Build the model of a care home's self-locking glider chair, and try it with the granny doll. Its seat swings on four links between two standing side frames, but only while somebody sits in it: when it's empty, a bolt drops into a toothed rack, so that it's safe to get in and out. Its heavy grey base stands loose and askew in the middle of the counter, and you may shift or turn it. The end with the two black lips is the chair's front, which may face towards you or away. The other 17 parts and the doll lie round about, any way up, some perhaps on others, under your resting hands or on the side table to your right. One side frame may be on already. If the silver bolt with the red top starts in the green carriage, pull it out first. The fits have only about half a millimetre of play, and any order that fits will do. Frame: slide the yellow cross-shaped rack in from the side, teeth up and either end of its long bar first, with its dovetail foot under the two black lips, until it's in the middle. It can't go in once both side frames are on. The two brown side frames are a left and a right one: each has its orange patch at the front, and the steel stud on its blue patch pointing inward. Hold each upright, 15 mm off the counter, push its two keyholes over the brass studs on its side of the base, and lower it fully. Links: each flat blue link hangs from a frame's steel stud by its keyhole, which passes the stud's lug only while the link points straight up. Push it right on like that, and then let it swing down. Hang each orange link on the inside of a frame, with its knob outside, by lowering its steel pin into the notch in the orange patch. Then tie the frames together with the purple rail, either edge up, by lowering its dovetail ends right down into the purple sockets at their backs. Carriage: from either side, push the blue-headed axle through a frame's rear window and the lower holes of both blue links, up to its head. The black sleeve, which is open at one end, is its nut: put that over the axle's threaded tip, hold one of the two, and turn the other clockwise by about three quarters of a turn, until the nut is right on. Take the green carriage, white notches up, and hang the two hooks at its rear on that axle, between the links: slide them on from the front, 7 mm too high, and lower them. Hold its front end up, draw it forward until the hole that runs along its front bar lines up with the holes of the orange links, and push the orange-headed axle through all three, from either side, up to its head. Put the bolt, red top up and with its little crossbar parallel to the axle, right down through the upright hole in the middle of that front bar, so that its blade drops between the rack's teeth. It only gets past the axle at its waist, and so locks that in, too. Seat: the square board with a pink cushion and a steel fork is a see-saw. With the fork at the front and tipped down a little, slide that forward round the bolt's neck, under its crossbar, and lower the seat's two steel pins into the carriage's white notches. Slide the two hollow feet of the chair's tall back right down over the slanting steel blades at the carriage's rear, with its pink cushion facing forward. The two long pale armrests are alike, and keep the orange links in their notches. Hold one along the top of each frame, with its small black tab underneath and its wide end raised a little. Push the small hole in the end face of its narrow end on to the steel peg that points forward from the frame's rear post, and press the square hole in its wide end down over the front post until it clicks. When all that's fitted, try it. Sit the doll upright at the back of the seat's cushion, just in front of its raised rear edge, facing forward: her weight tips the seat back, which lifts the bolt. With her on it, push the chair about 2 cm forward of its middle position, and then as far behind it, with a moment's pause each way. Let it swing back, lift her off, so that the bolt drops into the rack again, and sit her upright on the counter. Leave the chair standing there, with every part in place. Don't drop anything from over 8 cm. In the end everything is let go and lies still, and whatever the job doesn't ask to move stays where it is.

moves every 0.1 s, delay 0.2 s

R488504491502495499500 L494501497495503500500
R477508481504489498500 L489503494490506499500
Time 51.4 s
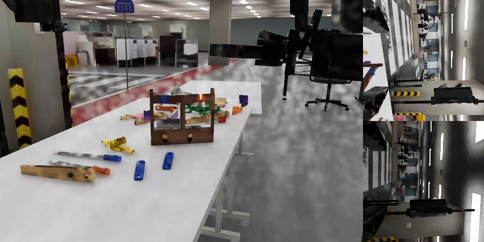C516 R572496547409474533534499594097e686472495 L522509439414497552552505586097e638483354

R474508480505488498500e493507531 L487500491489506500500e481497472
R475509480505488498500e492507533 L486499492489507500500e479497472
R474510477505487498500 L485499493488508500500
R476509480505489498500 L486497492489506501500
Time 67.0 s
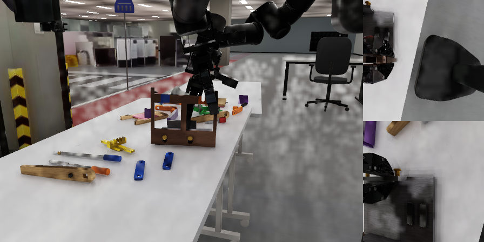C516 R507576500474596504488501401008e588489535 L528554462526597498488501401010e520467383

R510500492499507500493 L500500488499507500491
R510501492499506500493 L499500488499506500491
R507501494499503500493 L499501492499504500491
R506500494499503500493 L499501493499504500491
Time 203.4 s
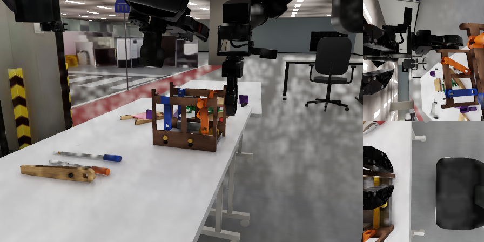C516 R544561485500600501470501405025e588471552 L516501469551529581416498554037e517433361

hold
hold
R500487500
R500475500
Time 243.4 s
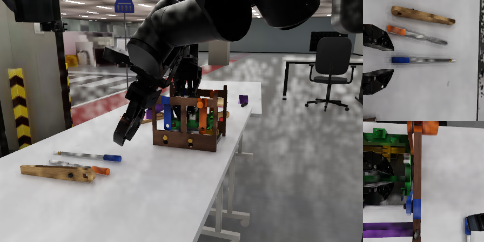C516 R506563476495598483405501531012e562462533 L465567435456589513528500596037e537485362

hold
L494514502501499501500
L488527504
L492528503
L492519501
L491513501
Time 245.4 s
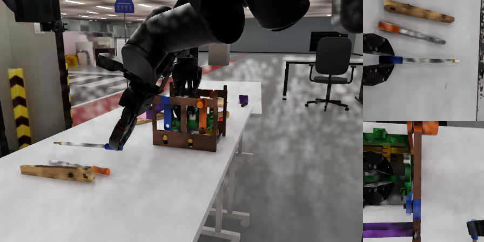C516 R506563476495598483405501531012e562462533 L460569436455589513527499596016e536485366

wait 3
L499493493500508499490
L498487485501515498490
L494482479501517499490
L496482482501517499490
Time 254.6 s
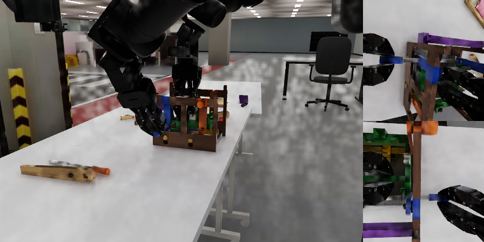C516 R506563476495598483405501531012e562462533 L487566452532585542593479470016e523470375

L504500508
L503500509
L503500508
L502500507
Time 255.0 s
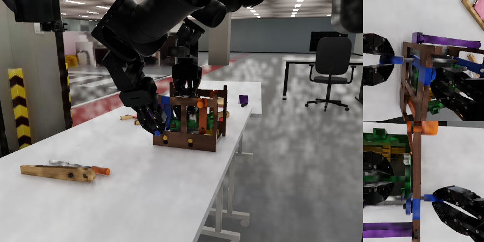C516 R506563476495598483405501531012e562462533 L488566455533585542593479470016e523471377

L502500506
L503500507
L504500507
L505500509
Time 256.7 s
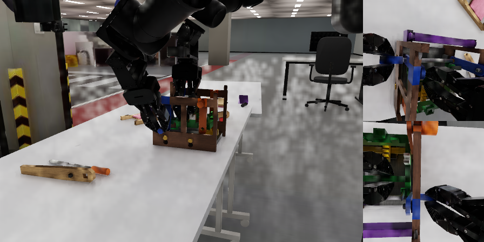C516 R506563476495598483405501531012e562462533 L490566459533585542593479469016e523472379

hold
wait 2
R497500502
R494500503
R492499503
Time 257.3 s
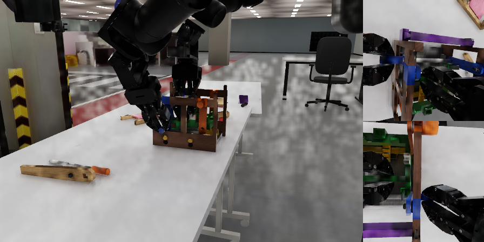C516 R506563476495598483405501531012e562462533 L491566460533585542593479469016e523472380

R492500503500501500490
R492500503
R493500504
R492500504
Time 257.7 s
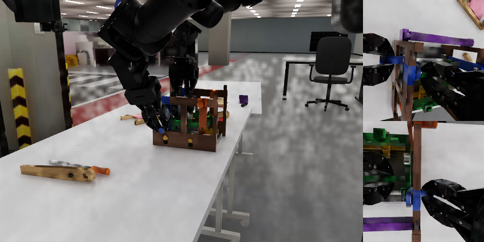C516 R503563477495598483405501531012e561461532 L491566460533585542593479469016e523472379

R493500503
R496500502
hold
hold
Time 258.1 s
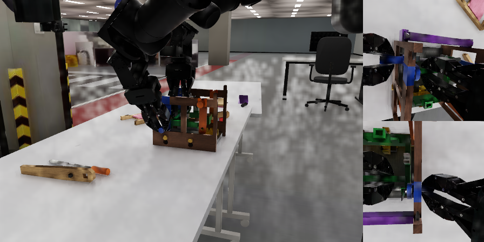C516 R501563478495598483405501531012e560461532 L490566461533585542593479470016e523472379

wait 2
R499503501500500502490
R500506501501500505490
R501507501502500506490
R501504500
R501502500
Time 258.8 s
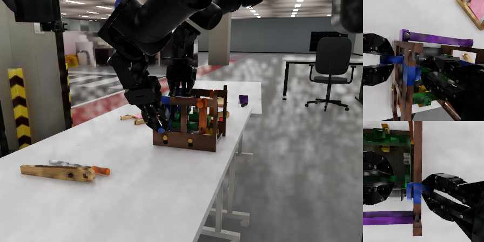C516 R500564478491598484405496531012e561462532 L490566460533585542593479470016e523472379

hold
R500500500
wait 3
R501501500
R501502501
R501502501
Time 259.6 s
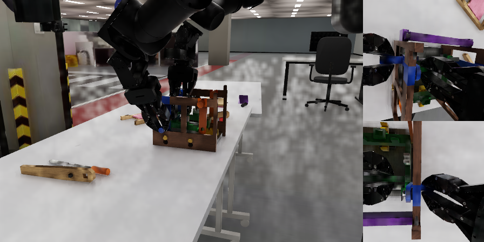C516 R501564478489598485405495531012e562463533 L490566460533585542593479470016e523472379

R501502500
R501502500
R501502501
R501502501
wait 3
R501502500500500500514
R501502500500500500510
R501502501500500500508
hold
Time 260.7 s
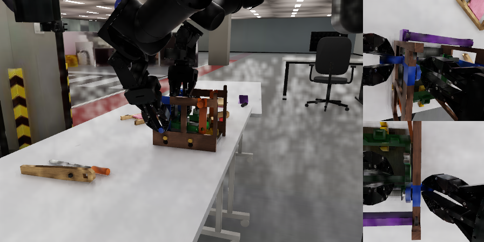C516 R501564478489598485405495531016e562463533 L490566460532585542593479470016e523472379

hold
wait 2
R501488503
R503475505
R503460507
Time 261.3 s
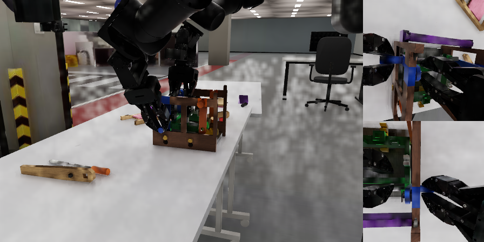C516 R501564478490598485405495531020e562462533 L490566460533585542593479470016e523472379

R504453506
R504450506
R504451506
R506462516499494501500
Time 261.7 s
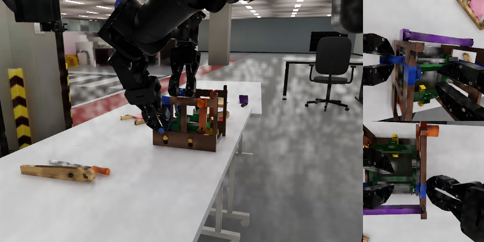C516 R503549481489598485405494532021e563455539 L491566460533585542593479470016e523472379

R508471525499488502500
R511487534500485502500
R512496535500482503500
R511502525501489501500
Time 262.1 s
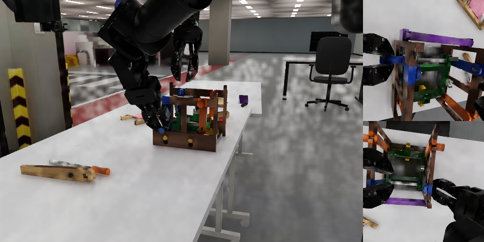C516 R505534488489598482402492520021e569444548 L491566460533585542593479470016e523472379

R511502525500489500520
R511500528499483502520
R508502528500491501514
R509502525500490501505
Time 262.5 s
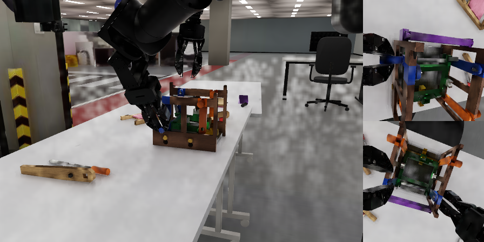C516 R508533499489597479401488498030e578439557 L491566460533585542593479470016e523472379

R510500530499483502500
R508502527500491500500e520504510
R507503525500491501500e517506508
R510502524499483503500
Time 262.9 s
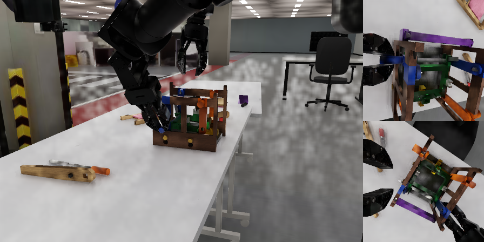C516 R511533510490597476403485480039e587438562 L491566460533585542593479470016e523472379

R511504534500483504500
R512506532500483504500
R511507529499483505500
R511508527499483505500
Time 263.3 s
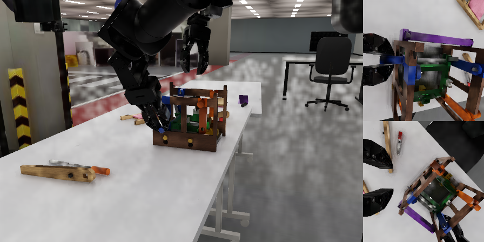C516 R514533520491596473412479457039e594439565 L491566460533585542593479470016e523472379

R512510526500483505500
R512510524500483506500
R512510522500483506500
R512511521500483505500
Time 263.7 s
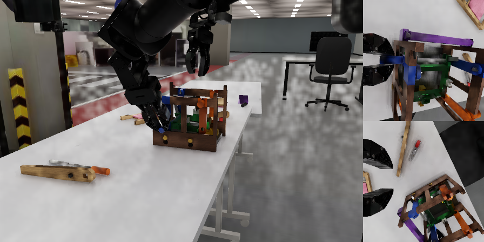C516 R517535529489595470429471435039e596440566 L491566460533585542593479470016e523472379

R510510520499483506500e496509498
R509509519499483506500e497509498
R510509518499484506500
R509509517499483506500
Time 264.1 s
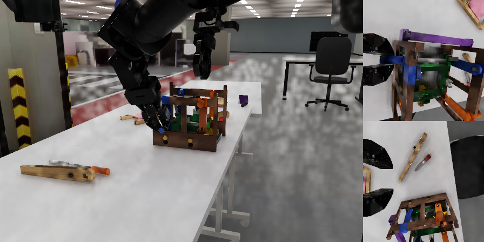C516 R522539538488593466453465419039e595442565 L491566460533585542593479470016e523472379

R512510518500482505500
R514510517501482504500
R517512516502482503500
R520513515503481502500
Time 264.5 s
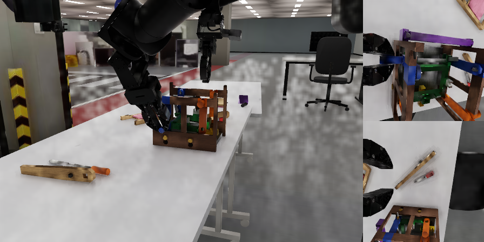C516 R526544546490592463479462410039e594443564 L491566460533585542593479470016e523472379

R523515516504481500500
R524516516505482499500
R526517515507482498500
R529518515508483497500
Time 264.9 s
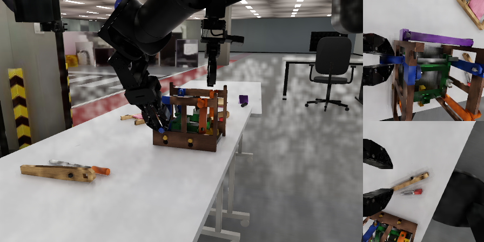C516 R534549554497594466506466406039e595443565 L491566460533585542593479470016e523472379

R530518514509483496500
R531518514509484495500
R519511506505490497500
R518511507505490497500
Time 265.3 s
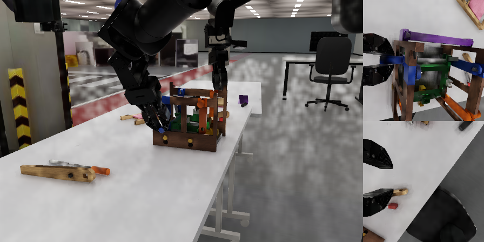C516 R545557561508598480529478407039e597443566 L491566460533585542593479470016e523472379

R523514514508486496500
R526515512509484494500
R522513510509485495500e501506499
R513507505506491497500e501506500
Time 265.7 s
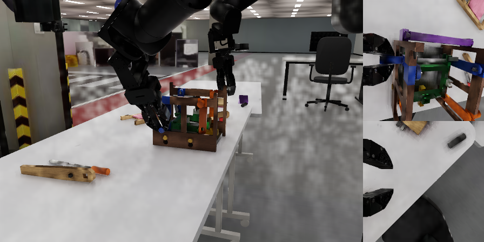C516 R553562566516598492545486412039e598443566 L491566460533585542593479470016e523472379

R512507503506491496500
R510506509509487495500
R510505504505490496500
R508504505506490496500
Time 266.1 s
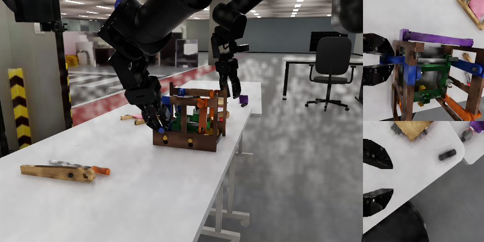C516 R558565570521597507559493419039e597445565 L491566460533585542593479470016e523472379

R506503508509488495500
R505503503506491496500
R504502505507491496500
R504501509510488495500
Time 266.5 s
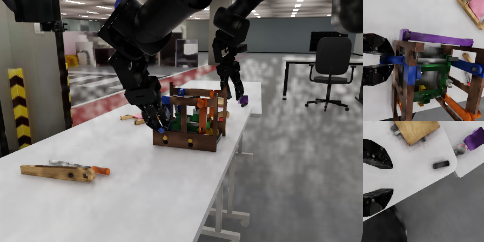C516 R561566572525595520570496429039e593445564 L491566460533585542593479470016e523472379

R503501503506490496500
R504501504506491495500
R504501508509488494500
R504502504507490496500
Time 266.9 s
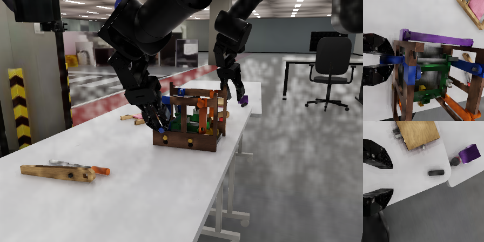C516 R561567575526591533579499439039e588446561 L491566460533585542593479470016e523472379

R505501502503496498500
R503501501
hold
R502500501
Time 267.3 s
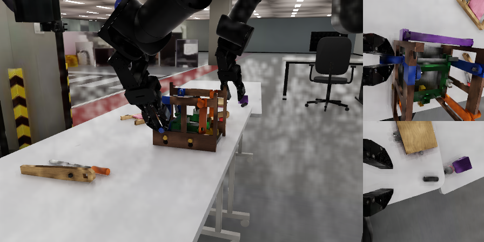C516 R562567576526587542585500447039e584447559 L491566460533585542593479470016e523472379

R502500502
R502500501
hold
hold
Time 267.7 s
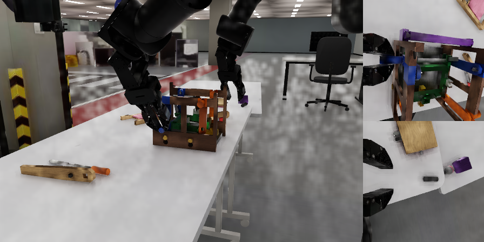C516 R562567576526587543585500448039e584447559 L491566460533585542593479470016e523472379

R508504513
R515508525
R515506524
R514506523
R514508526
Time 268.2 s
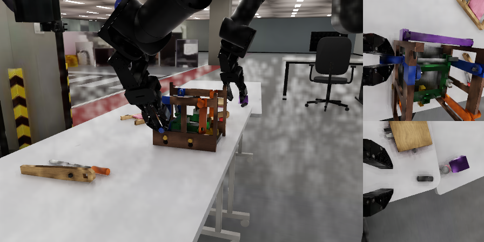C516 R566569582527586543585500448039e587447561 L491566460533585542593479470016e523472379

R515505523
R514506523
R515510526
R515507523
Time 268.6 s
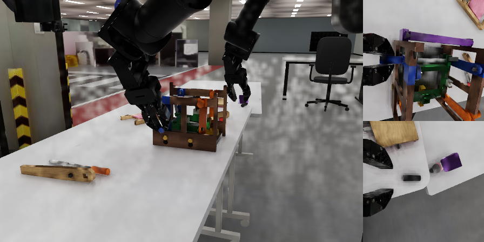C516 R571572591526587543585500448039e592447563 L491566460533585542593479470016e523472379

R511508514
R506511509
R505513508
R503514507
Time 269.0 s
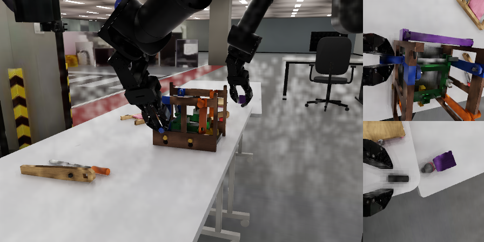C516 R576575599527586543585500447039e595448564 L491566460533585542593479470016e523472379

R501508504500500501461
R500503500500500500461
R498501499500500500471
R500501498499500500486
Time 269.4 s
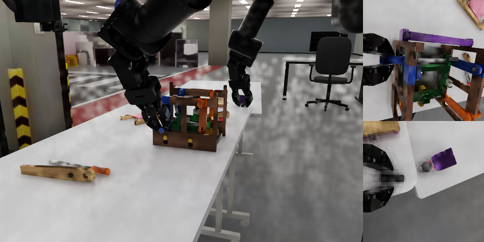C516 R577579601526586543585500448022e595451563 L491566460533585542593479470016e523472379

R500501498499500500486
R499501498499500500486
R498496495
R496490491
R493478487
R490470483
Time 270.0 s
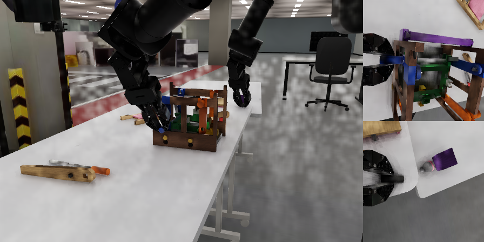C516 R577578600527587542585499448015e595450564 L491566460533585542593479470016e523472379

R491481489
R495494496
hold
hold
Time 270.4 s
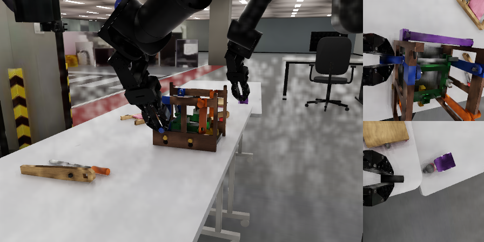C516 R574570595526587542585500448015e595445565 L491566460533585542593479470016e523472379

hold
R494495493498508501490
R488491484496516502490
R479488482496518503490
R480489481495518503490
R481490482495518503490
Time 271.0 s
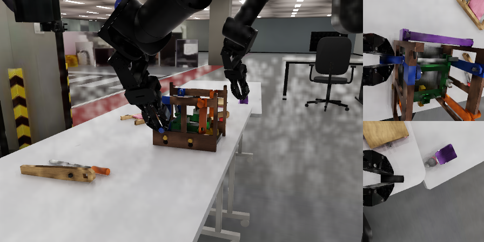C516 R572568591532588534576498435015e594445564 L491566460533585542593479470016e523472379

R481490483495519503490
R481491482495519503490
R481491482496519503490
R482492481495519503490
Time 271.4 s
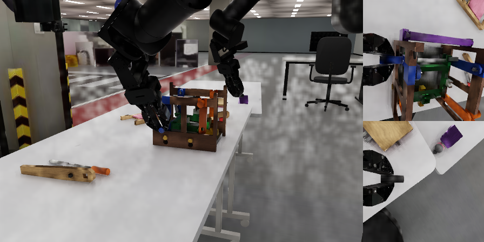C516 R566563583536592518556494417015e590445563 L491566460533585542593479470016e523472379

R481494482495518503490
R482495483495519502490
R482496481495519502490
R482497482495519503490
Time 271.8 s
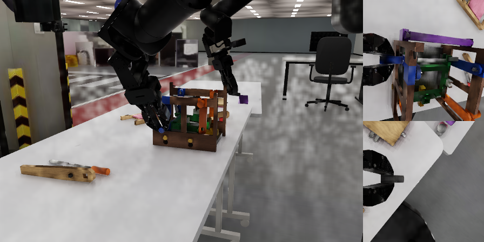C516 R559560575536593501531489406016e586446561 L491566460533585542593479470016e523472379

R482498482495519503490
R483499482495519502490
R483500481495519502490
R483501482496519502490e490503493
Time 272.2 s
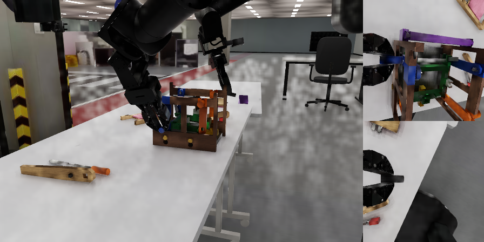C516 R552559566531594484505482402016e583449558 L491566460533585542593479470016e523472379

R483501482495519502490e492502494
R483500487496518502490
R484500485496519502490
R484501482495519502490
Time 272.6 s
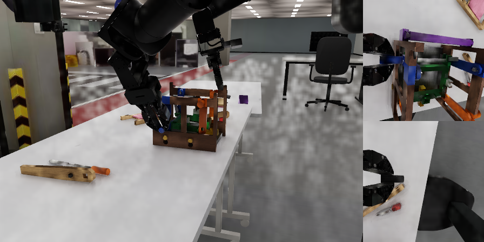C516 R545559558522593470478474406016e579452555 L491566460533585542593479470016e523472379

R484501482495519503490
R484501482495519502490
R485500484495520502490e515506507
R485501484495519502490e522504511
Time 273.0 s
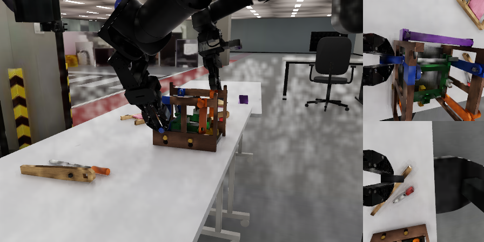C516 R538559550509591459455467417016e581455555 L491566460533585542593479470016e523472379

R491504486496518501490
R489504482495518501490
R488503480494518502490
R487503480494518502490
